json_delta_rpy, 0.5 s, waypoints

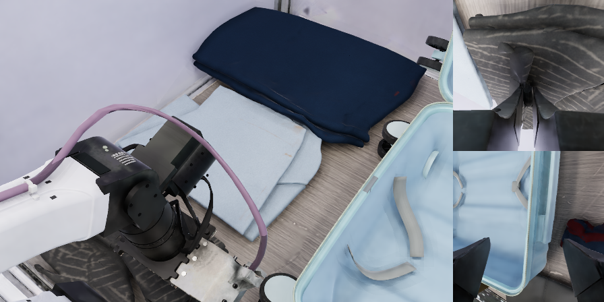R 306 -276 170, 65 47 -60, 13 -84 -52, 88. L 170 352 53, 33 5 -94, -94 -4 -33, 9. Camera -115 -12 698, 52 46 -72, 65 -76 -1

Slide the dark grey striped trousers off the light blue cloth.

{"right": {"position": {"x": 0.1, "y": 0.0, "z": 0.1}}, "left": {"position": {"x": 4.6, "y": -5.7, "z": -0.2}, "rotation": {"roll": -1.7, "pitch": -1.0, "yaw": -0.7}, "grip": 0.00}}
